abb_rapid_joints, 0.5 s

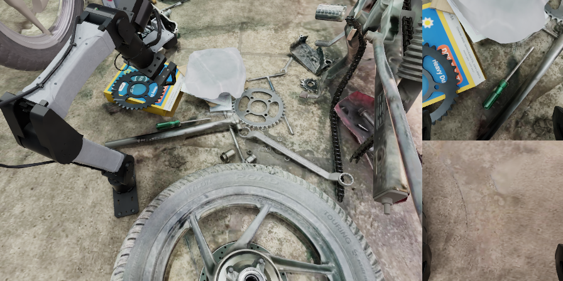R joints -14 76 99 -83 -6 -11, 273 -449 309, 50 -2 -87, -3 -100 1, 98. L joints 53 70 78 -73 6 14, 176 601 241, 35 28 -89, 61 -79 -2, 98. Camera 184 6 779, 12 53 -84, 97 -24 -1
T_ROB_R: MoveAbsJ [-13.8,75.9,98.8,-83.5,-5.7,-10.9], vmax, fine, tool0;
T_ROB_R: g_MoveTo 98.2;
T_ROB_L: MoveAbsJ [52.6,69.6,78.5,-72.8,6.0,14.0], vmax, fine, tool0;
T_ROB_L: g_MoveTo 98.2;

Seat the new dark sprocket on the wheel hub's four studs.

T_ROB_L: MoveAbsJ [64.6,73.1,73.3,-63.8,4.6,12.2], vmax, fine, tool0;
